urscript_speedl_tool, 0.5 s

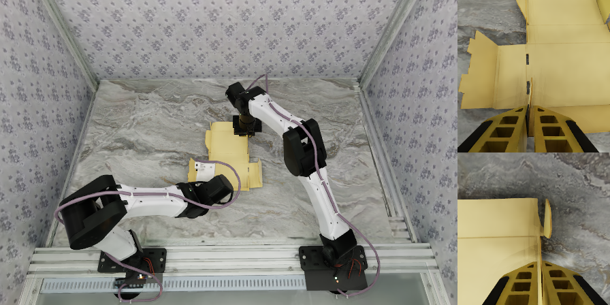R 68 915 636, 3 99 17, 100 -3 -2, 1. L -71 898 417, 5 73 68, 100 -2 -6, 3. Camera 942, 0 86 52, 100 0 0

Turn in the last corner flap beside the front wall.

speedl(in_tool([0.000, 0.000, 0.000, 0.00, 0.00, 0.00]), a=5) # right
rq_move(255) # right
speedl(in_tool([0.000, 0.000, 0.000, -0.01, 0.00, -0.01]), a=5) # left
rq_move(255) # left
